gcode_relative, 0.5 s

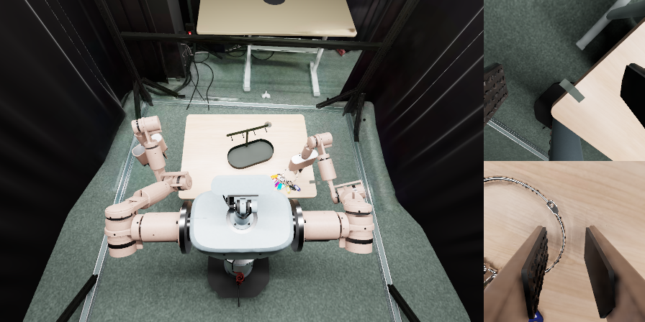R 439 -348 28, 0 -1 -100, 34 -94 1, 25. L 426 425 183, 2 0 -100, 69 -73 2, 82. Camera -191 16 1357, 47 -2 -88, -2 -100 2

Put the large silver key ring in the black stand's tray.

T1 G91 G1 X-0.3 Y-1.3 Z-6.6 A0.0 B0.0 C0.0 S23.7
